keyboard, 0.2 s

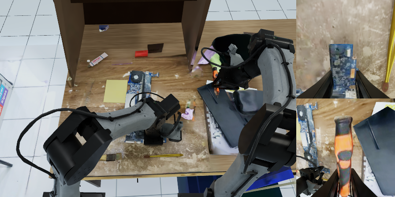R 253 613 393, -40 90 17, 91 41 -3, 18. L 35 770 246, 8 100 -2, -3 -2 -100, 35. Camera 787, 1 88 48, 100 -1 0

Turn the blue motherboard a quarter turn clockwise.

R> x18 L> w1 x35
